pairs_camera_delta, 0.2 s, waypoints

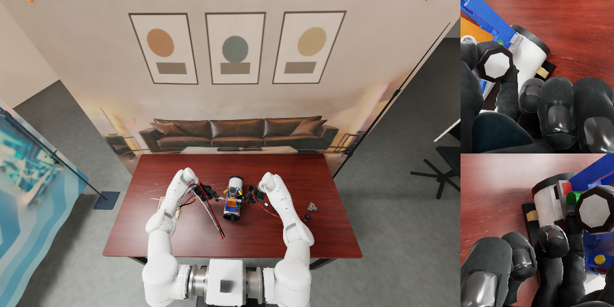R 80 301 1188, -84 44 -31, -1 -60 -80, 33, tips -56 -131 168, -27 -169 162, -30 -151 102, -14 -149 95, -2 -130 70. L -82 286 1205, 89 34 -32, 5 62 78, 33, tips -28 134 202, -12 167 191, -1 133 118, 2 131 100, 14 126 83. Camera 1282, -2 -63 -77

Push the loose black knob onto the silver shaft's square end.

R: position x=-1 y=+1 z=+0 rotation rx=+0.5 ry=+0.0 rz=+0.3 grip=-7 thumb thumb_x=+0 thumb_y=-1 thumb_z=+0 index index_x=-1 index_y=-2 index_z=+1 little little_x=+0 little_y=+0 little_z=+0 | L: position x=+2 y=+0 z=+0 rotation rx=+0.1 ry=+0.3 rz=+0.7 grip=-8 thumb thumb_x=+0 thumb_y=+0 thumb_z=+0 index index_x=+0 index_y=+0 index_z=+0 ring ring_x=+0 ring_y=+0 ring_z=+0 little little_x=+0 little_y=+0 little_z=+0
